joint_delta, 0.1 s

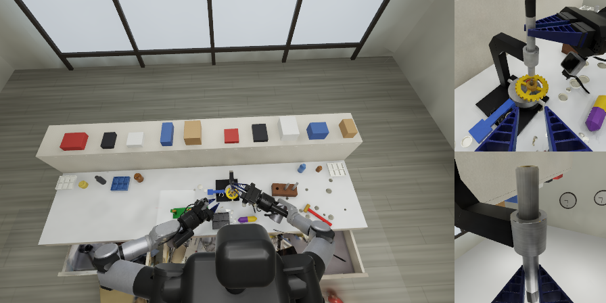R joints -39 -45 66 -71 -29 -52 112, 439 -29 214, 49 86 12, -87 49 0, 15. L joints -25 72 -58 -129 -21 19 16, 361 65 187, 61 -70 -38, -76 -65 0, 30. Camera 31 19 1317, 49 -2 -87, -5 -100 0

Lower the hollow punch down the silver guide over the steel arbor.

R497517506536506481504485
